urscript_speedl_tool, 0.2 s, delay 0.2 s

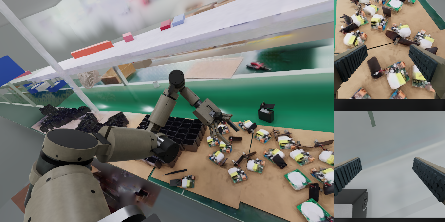R 430 822 -262, 35 90 24, 63 -4 -77, 76. L 55 545 436, 47 70 -54, -74 -3 -68, 67. Base. Head 55 50. Camera 619, -24 57 78, 92 39 0

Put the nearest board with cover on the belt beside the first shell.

speedl(in_tool([0.000, 0.000, 0.000, 0.00, 0.00, 0.00]), a=5) # right
rq_move(0) # right
speedl(in_tool([0.140, 0.153, 0.095, -0.85, -0.04, 0.96]), a=5) # left
rq_move(24) # left
set_base([0.000, 0.000, 0.00])
set_head([0.00, 0.00])
